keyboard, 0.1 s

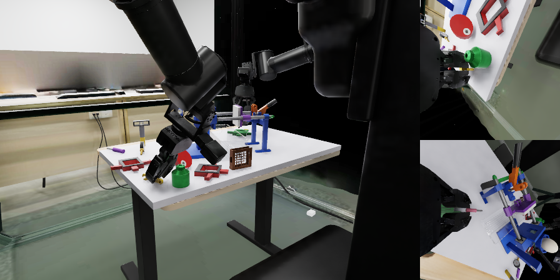R 137 238 1169, -14 85 -51, -97 -1 26, 12. L -146 292 692, -45 85 28, -52 0 -86, 7. Camera 313, 0 26 96, 100 0 0

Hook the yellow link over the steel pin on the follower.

R> x12 L> x7
